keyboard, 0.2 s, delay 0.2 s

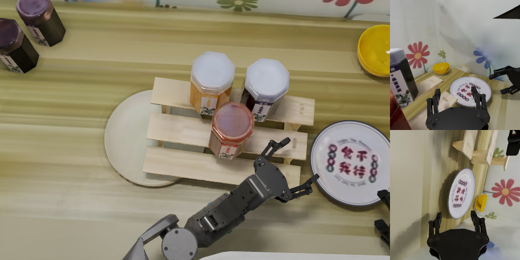R 348 823 120, -20 62 76, -15 -79 60, 69. L 182 752 197, 82 1 57, 57 3 -82, 72. Camera 894, 0 95 32, 100 0 0

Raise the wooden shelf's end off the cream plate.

L> a1 r1 s1
